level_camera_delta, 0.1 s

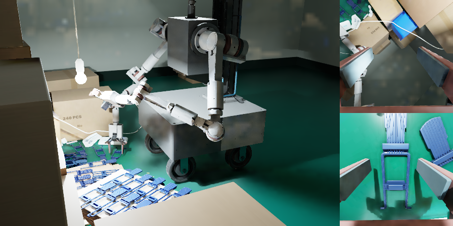R -344 950 1852, -2 99 -15, -99 0 14, 75. L -352 467 1488, -67 20 72, -63 -66 -40, 75. Base. Head -4 58. Camera 975, 0 34 94, 100 0 0

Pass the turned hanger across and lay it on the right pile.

R503476501500500500501 L500500500500500500501 B500500500 E500500
